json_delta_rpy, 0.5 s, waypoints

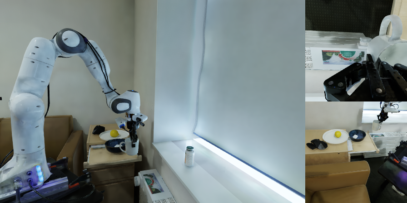R 494 -139 299, 5 5 -100, 54 84 7, 6. Camera -207 -846 709, 78 61 -13, 62 -79 0

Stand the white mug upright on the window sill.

{"arm": {"position": {"x": -74.1, "y": -189.1, "z": 37.9}, "rotation": {"roll": 0.3, "pitch": 0.8, "yaw": -7.5}, "grip": 0.00}}
